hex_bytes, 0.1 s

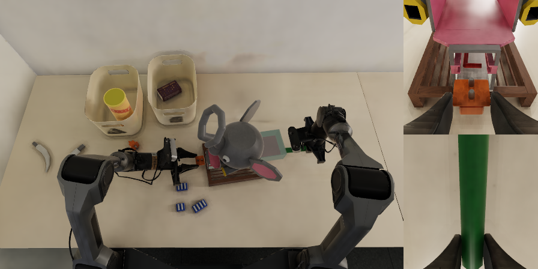R 365 857 345, 7 100 -1, -10 2 100, 18. L -38 851 295, 91 39 15, 16 -1 -99, 33. Camera 915, -1 91 42, 100 1 0

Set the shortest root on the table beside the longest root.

800800800800800800FA0800800800800800800BA3
